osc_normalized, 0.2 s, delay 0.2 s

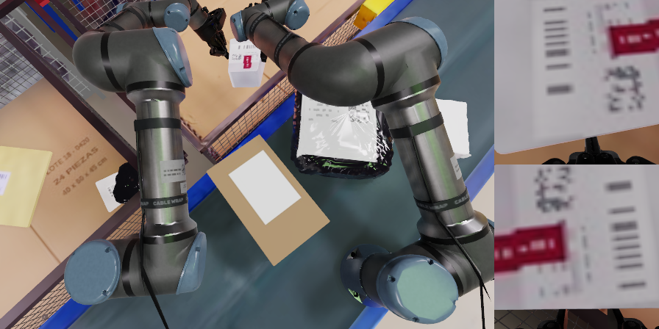R 778 -16 277, -13 8 -99, 98 -15 -14, 39. L 796 135 247, -19 -53 -82, -98 14 14, 0. Camera 75 -1 1147, 27 4 -96, 5 -100 -2

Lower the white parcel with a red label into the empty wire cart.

[0.005, 0.006, -0.052, 0.000, 0.000, 0.000, 0.11, 0.008, 0.005, -0.053, 0.000, 0.000, 0.000, 1.00]
